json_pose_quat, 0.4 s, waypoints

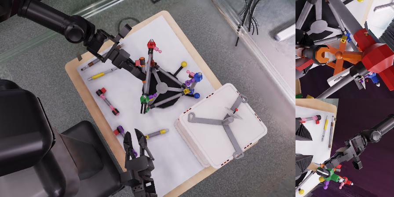R 276 -83 213, 30 92 -25, 92 -21 32, 27. L 438 104 144, 41 -85 -33, -38 -48 79, 19. Camera 270 -193 1102, 13 21 -97, 85 -53 0
{"right": {"position": [0.276, -0.083, 0.213], "rotation": [0.273, -0.552, -0.564, -0.549], "gripper": 0.027}, "left": {"position": [0.438, 0.104, 0.144], "rotation": [0.504, 0.812, -0.058, 0.287], "gripper": 0.019}}

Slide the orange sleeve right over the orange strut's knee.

{"right": {"gripper": 0.028}, "left": {"position": [0.442, 0.104, 0.144], "rotation": [0.501, 0.817, -0.065, 0.277], "gripper": 0.000}}
